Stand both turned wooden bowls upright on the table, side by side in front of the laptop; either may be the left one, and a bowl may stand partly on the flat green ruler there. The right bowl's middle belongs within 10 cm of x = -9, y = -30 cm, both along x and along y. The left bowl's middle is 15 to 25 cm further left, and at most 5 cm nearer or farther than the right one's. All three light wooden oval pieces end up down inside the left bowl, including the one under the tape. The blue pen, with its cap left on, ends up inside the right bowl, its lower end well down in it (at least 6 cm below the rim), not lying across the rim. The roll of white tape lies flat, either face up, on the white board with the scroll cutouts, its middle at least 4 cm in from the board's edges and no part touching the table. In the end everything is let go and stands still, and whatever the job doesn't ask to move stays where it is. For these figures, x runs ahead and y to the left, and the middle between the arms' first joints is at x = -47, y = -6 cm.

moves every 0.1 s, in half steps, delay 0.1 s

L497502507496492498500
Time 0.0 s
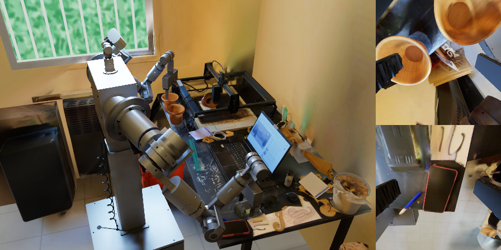C534 R567808522501600498537498407096e521791495 L463794772496600499463498407096e418781776

L492504514494484498500
L483510530488468497488
L477514545483452495488e436502539
L473518554479444493485e419502545
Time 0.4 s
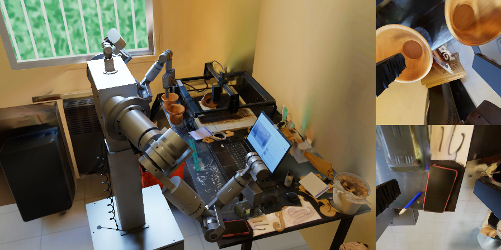C534 R567808522501600498537498407096e521791495 L461795777500600491481491402087e413782777

L468518562477438493488
L467518560477436493485
L469520561475436492488
L469520559475438492485e437516500
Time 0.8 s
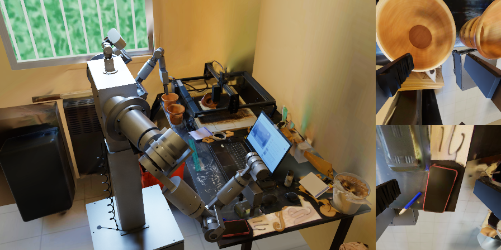C534 R567808522501600498537498407096e521791495 L455799790514596476527473407065e398784781

L470518557477438493488e441514495
L469518554479444493487
L475516550479448493490
L482512534486464497494
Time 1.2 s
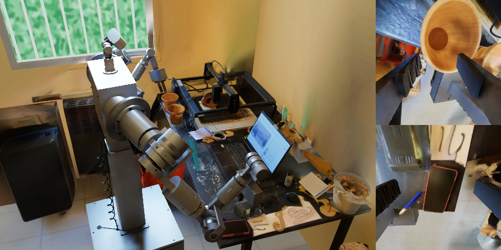C534 R567808522501600498537498407096e521791495 L449803802532590471562456435045e388788779

L490508520493480497500
L496504509496492498500
hold
hold
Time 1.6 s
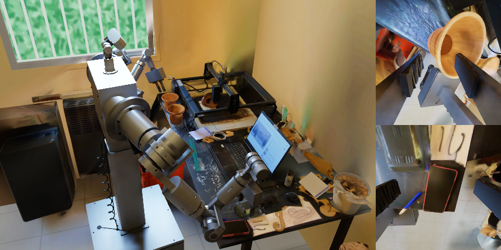C534 R567808522501600498537498407096e521791495 L447804806538588471569452446041e386790777

hold
L503508497
L508520492
L514538486
L520552482
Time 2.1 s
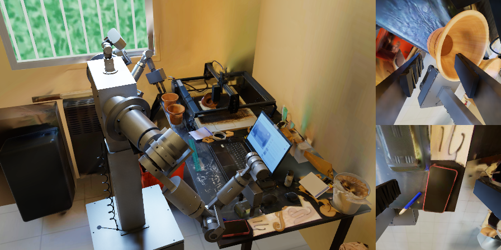C534 R567808522501600498537498407096e521791495 L449807805538588471569452446041e386791776

L515540485
L509528489
L504514495500500500460
L501502498499500502460
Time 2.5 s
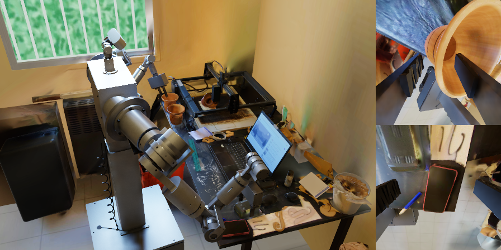C534 R567808522501600498537498407096e521791495 L452815802538588471569452446028e385793771

L500500500500500500485
L500500500500500500494
L500500500500500500494
L502500501500500500494
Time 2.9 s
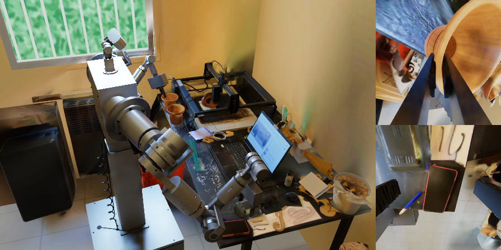C534 R567808522501600498537498407096e521791495 L452815802538588471569452446007e385793771

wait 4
L498484499
L498470499
L497436501
L496406500
L500390496
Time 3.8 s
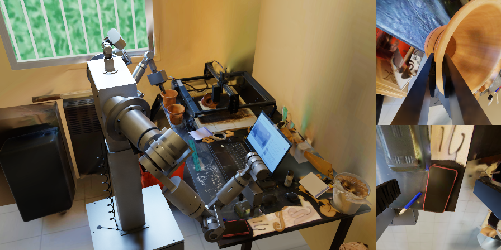C534 R567808522501600498537498407096e521791494 L451805802537588470570452446007e389790775

Re506496485 L503380488
Re507496483 L518406462501508498494
L530432439501516498494e530472527
L542464409501522498494e513486512
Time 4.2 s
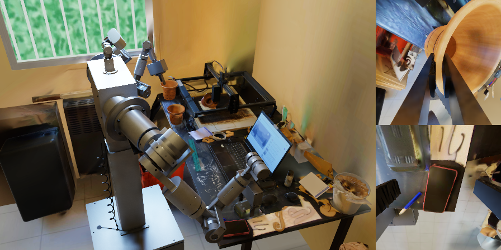C534 R567808522501600498537498407096e522791493 L453783795536588468567452443007e402783782

L548492394502526501494
R495502502500492500500 L553498386500528500494
R492502503503484499500 L555498382500530500494e533498483
R482504506505466498492e495500459 L555500382500530500494e526494489
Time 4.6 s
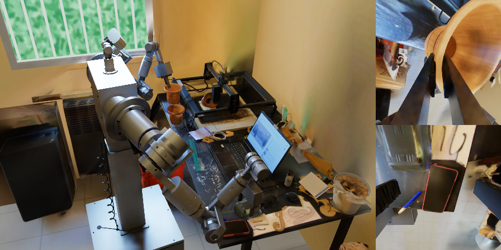C534 R567809522501600499541498409096e521791491 L464780771530588462554452431007e410783779

R475506507505452498492e492500447 L550504384502528501494
R472510506504442495488 L551504382500526500494
R466510510506436496490 L553506381498528499494
R464512509508436497489 L550508384500514500494e549502449
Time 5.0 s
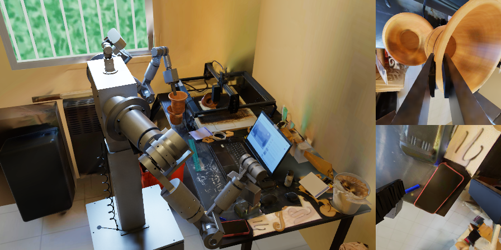C534 R561810524503600505573501432082e519791482 L475781746521588457538452421007e419782772

R466512510508436497491 L548512383e540508441
R465514507505436498488e490490440 L546516383500496500494
R464514509506434496490e492486436 L548518379500494500494
R465516507507434499489 L546522378500494500494
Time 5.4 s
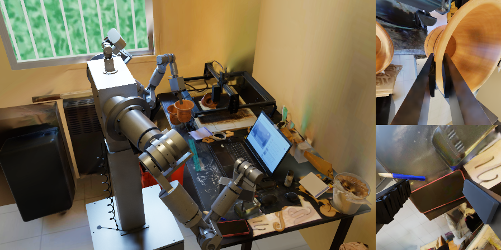C534 R554813527502599512597501477067e516790472 L486784720521588457538452421007e429784758

R464516509508434501491 L543522379500492500494
R462516508507436503490 L542522383499492502494
R462518508507436505492 L545522380500492500494e520506404
R464518509507436505490 L542522381500492500494e516504403
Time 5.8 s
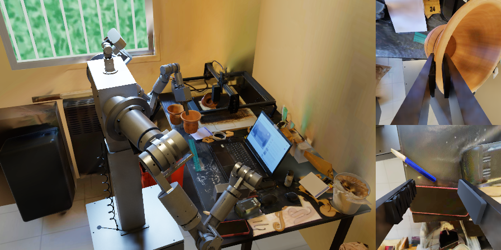C534 R546816530494598518596501528053e514788463 L497788695524588459543452423007e434785741

R464518509507436505492 L541522379497494501494
R464520509506436507490 L543522379500494500494
R464520509506436507491 L542522383502492501494
R466518508507442505491 L542522381500492500494
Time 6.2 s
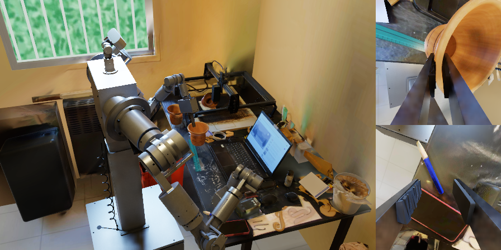C534 R538820532481597516570502572040e516786461 L507794669526588460548452426007e437784723

R469518507505446504493 L545522380500492500494
R479512504503464503500 L543520384500492500494
R488506502502480501500 L542520383500494500494
R494502500502490501500 L542520383499492502494
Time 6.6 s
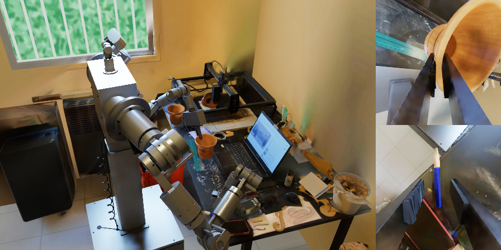C534 R533823533474596512542500591033e518786462 L517798643529588461552452430007e441779707

L544520382500492500494
L536530402500494500494e530456463
L527538424500494500494e527464481
L518548466
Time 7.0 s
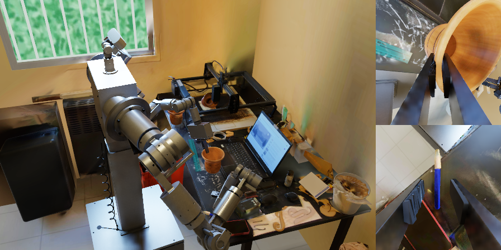C534 R533823533473596512539499592033e519786462 L525805619531587462557452433007e445772696

L504552491
L498540499
L497524501e512496522
L500512500e517492522
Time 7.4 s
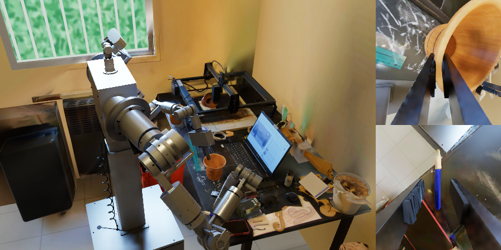C534 R532823533473596512539500592033e519786461 L526814616531588463557452434007e445771695

L504502506
hold
hold
hold
R497518503 L500500500500500500530
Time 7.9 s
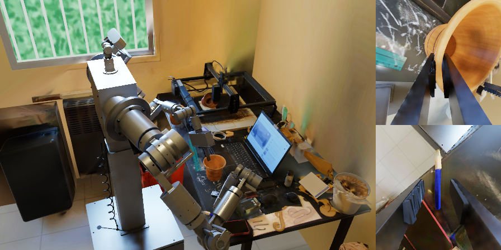C534 R532823533473596512539500592033e518786461 L527814617531588463557452433007e447771698

R491534505 L500500500500500500530
R484548507500502500494 L500500500500500500511
R479560509500502500494 Le517488518
R483544504 L496488505e522488526
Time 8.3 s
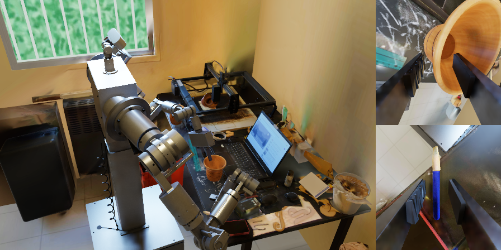C534 R530832535474596513541499591029e515787460 L526814616531588463557452434036e447771698

R491524501 L494476515
R497510501499500502472 L482454523
R497502501499500502472 L474434532
R499500502500500500490 L468448556500504500500e512504559
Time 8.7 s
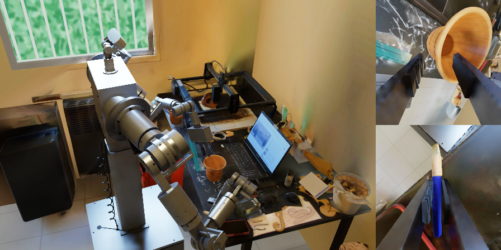C534 R529837535473595512541500591011e512788459 L524806621531588464557452433036e449770704

R500500500501500498490 L464468576500506500500e504514580
R500500500500500500490 L460484598500508500500
L457496610499510502500
L456500612499508502500
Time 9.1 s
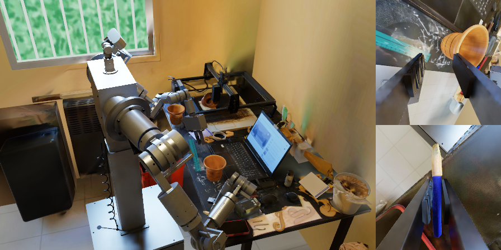C534 R529837535473595512541500591011e512788460 L516799639529588462554452431036e448774720

L454500611500508500500
L454498613502510501500
L454498611502510501500e456524575
L454498611500510500500e450524570
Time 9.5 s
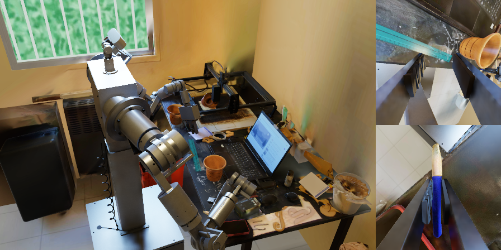C534 R529837535473595512541500591011e512788460 L507798665527588460549452427036e441780739

L452498610499510502500
L454498611499508502500
L454498611499508502500
L454498611500510500500e446504569
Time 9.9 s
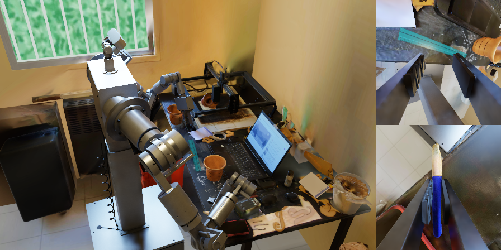C534 R529837535473595512541500591011e512788460 L498797690524588458544452424036e430783756

L454496611500510500500e444504561
L453496608501510503500
L452496610501510503500
L456500607500510500500
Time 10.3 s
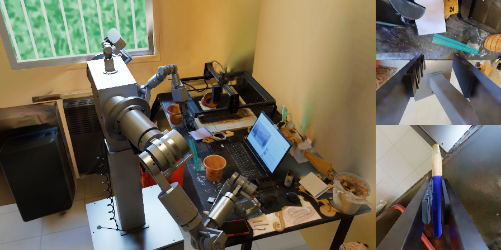C534 R529837535473595512541500591011e512788460 L488796715521588457538452421036e418783771

L455504609500508500500
L452508610499506502500e433488552
L453512608e432488544
L456518607
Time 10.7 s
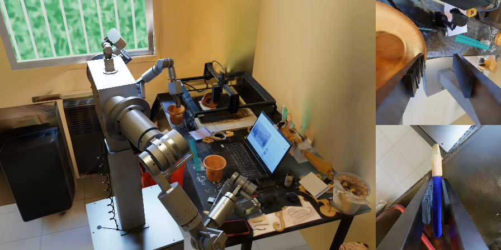C534 R529837535473595512541500591011e512788460 L479798740519588456534452419036e403780784

L456522607
L460522592
L464522582
L474514552
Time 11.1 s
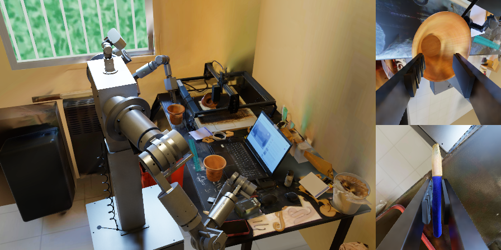C534 R529837535473595512541500591011e512788460 L470803763519588456534452419036e389777792

L483508530
L494502510
L500498496e505502498
L501498492e508502497
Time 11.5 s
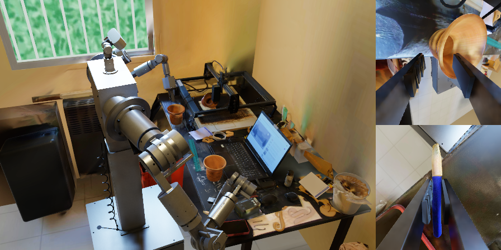C534 R529837535473595512541500591011e512788460 L468804770519588456534452419036e384775794

L501498492
L499496491
L499496491
L500498496
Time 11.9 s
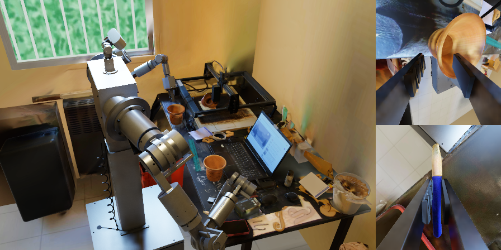C534 R529837535473595512541500591011e512788460 L468804769519588456534452419036e384776794

hold
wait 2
R505488498 L502510494
R508474497 L504520491
R514444497501504498490 L505538483
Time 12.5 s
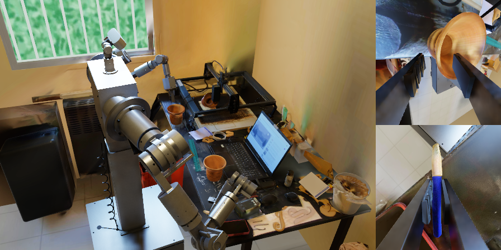C534 R529835535473595512541500591011e514788460 L468805768519588456534452419036e384776793

R523420497501508498490 L508552475
R521410524508518508490 L507542479
R514406551515528517490 L503526486
R503414577521534522490 L500512494500502500464
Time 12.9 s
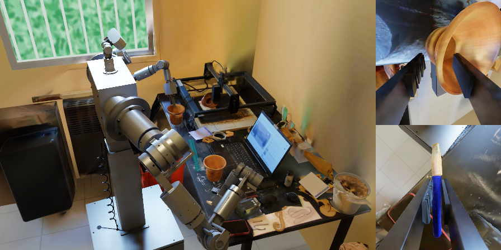C534 R532817538470594518550499587011e519787466 L470814764519588456534452419036e383779790

R495420595524538525490 L499504497500502500464
R491426600526538526490 L500500500500500500490
R492430603526538526490 L501500498500500500494
R493442605524538527490 L499498497500500500494
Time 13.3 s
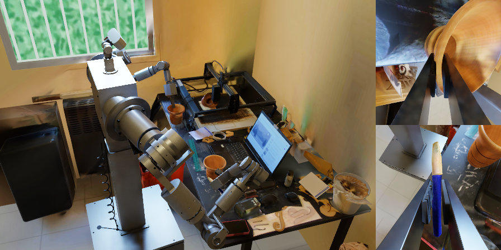C534 R531800558462581545573497568011e518791482 L470815764518588456534452419006e383780789

R496452611526536526490 L500498500500500500494
R497464618527524520490
R500476617523514514490
R501486619523514514490
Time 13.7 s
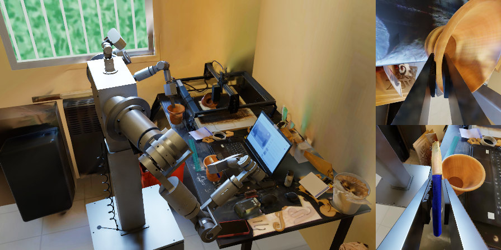C534 R531791583463564567587499549011e512796497 L470815764518588456534452419006e383780789

R502496622523514514490
R500502606520510510490
R500500595518508509490e458506560
R498500562512506507490e469502544
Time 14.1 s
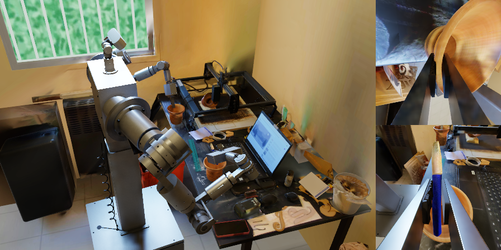C534 R532790608465549580592499540011e504798510 L470815764518588456534452419006e383780789

R499498539509504504490
R499502517
hold
hold
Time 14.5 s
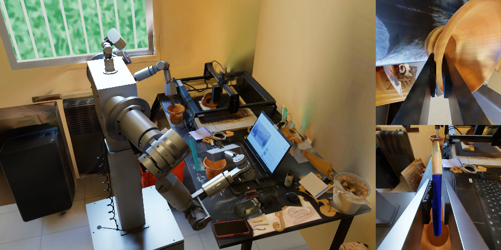C534 R532790615466543583592500538011e500798516 L470815764518588455534452419006e383780789

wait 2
R500514500 L496488494
R500530500 L491474490
R500560500 L492458473
R500586500 L495444455
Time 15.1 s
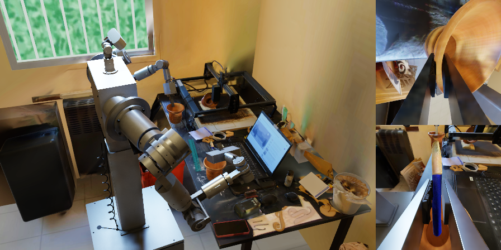C534 R532795615466543584593499538011e498799514 L468810761518588455534452419006e384780789

R496580498 L517464427
R496566498 L537486405
R498546499 L543494390
R498528499 L548498383
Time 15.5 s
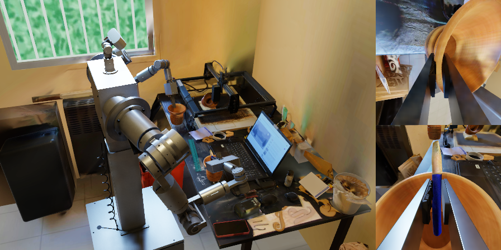C534 R532810615466543584593499538011e493801511 L473804744518588456534452419006e394782784

R500512500497500501518 L549500382e580530422
R500504500497500501518 L550498378e581528412
R500500500500500500506 L555498378
L558498381
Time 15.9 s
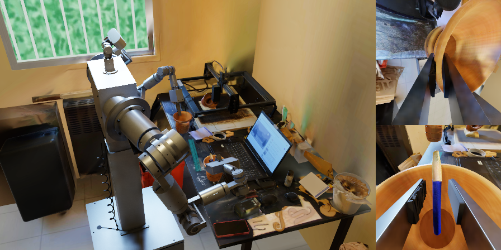C534 R532813615466544583593500538028e493801510 L484804719518588456534452419006e410787769

R504492491 L559498388
R507484483 L565500388
R512464470498500499500 L570500393e570492410
R518446457496500498500 L572500393e566488408
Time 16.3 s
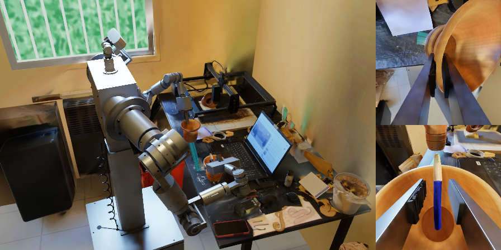C534 R533810612466544583592500538028e495800510 L498805695518588456534452419007e426787752

R516422466478500491504 L575500392
R513404479459502483500 L576500399
R513406488465502481505 L565506416
R511414489470500483500 L552514431
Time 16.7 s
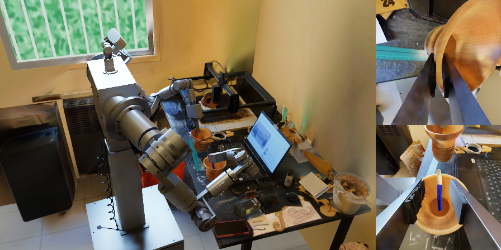C534 R536793605470563572593501538033e509796513 L514806673518588455534452419007e439783736

R507444494480500490500 L527528461
R506464500488500493500 L508540486
R502484501494500498500e512486524 L501534498
R502494501 L500524500
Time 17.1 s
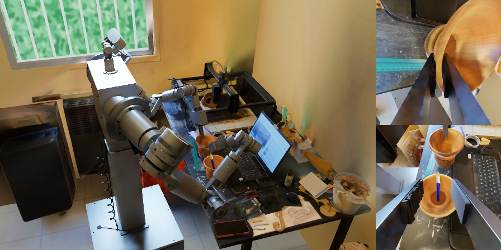C534 R537782604475574562593500538035e521788522 L519812666518588455533452419007e441781730

L500512500
hold
hold
hold
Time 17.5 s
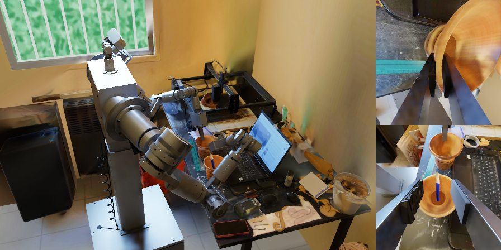C534 R537782604475574562593500538035e521788523 L519814666518588455534452419007e440782730

hold
L500500500500500500530
L500500500500500500530
L500500500500500500512
hold
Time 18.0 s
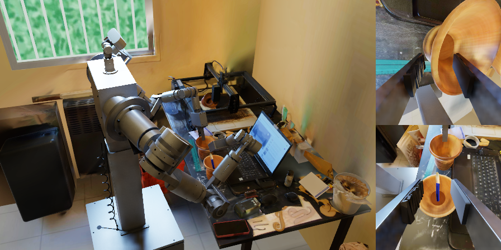C534 R537782604475574562593500538035e521788523 L519814666518588455533452419036e440782730

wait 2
L498488506
L495474513
L494450526
L493432538
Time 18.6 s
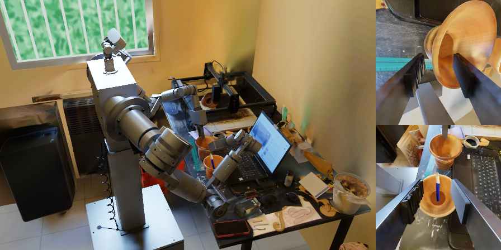C534 R537782604475574562593500538035e521788523 L518810668518588456533452419036e442781732

L507444542508518492500
L523462540517536485500
L536478543521546481500
L546490547522552479500
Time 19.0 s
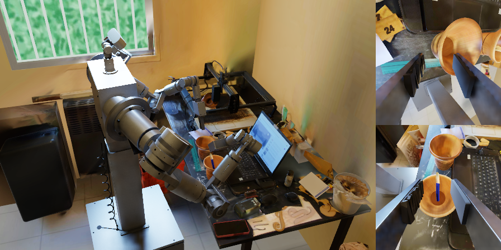C534 R537782604475574562593500538035e521788523 L521800676516590460513457410036e448775737

L547514554524552478500
L547532558524552478500
L544550561525554480495
L544564561526554478495
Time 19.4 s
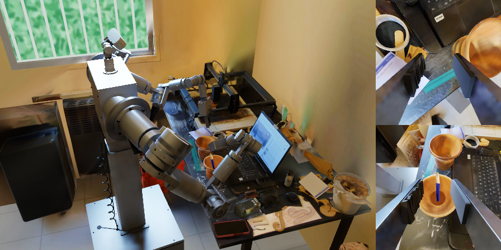C534 R537782604475574562593500538035e521788523 L531804688517594469468476408034e453767745

L539564557521548481500
L534562553519542484500
L522542535513528488500
L514526523509514495500
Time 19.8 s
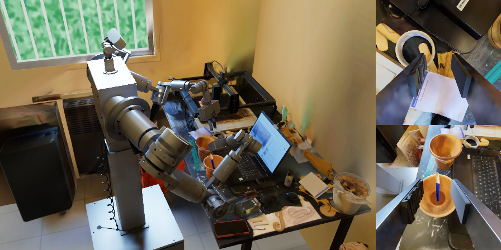C534 R537782604475574562593500538035e521788523 L539817699522595477436496423032e453765750

L506512511505506498500
hold
hold
hold
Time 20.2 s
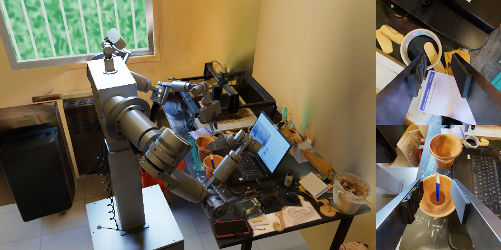C534 R537782604475574562593500538035e521788523 L541819701523595479432500426032e453765750

hold
L502516496
L504532491
L508552486
L514570482
L510556487
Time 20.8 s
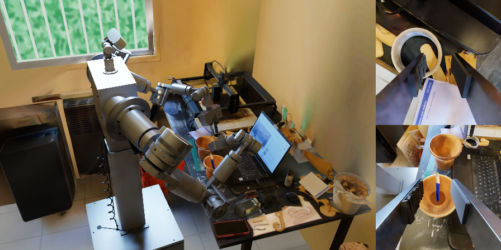C534 R537782604475574562593500538035e521788523 L542828699523595479432500426031e452767748

L506534492
L502516496500500500468
L498504499500500500468
L500500500500500500493
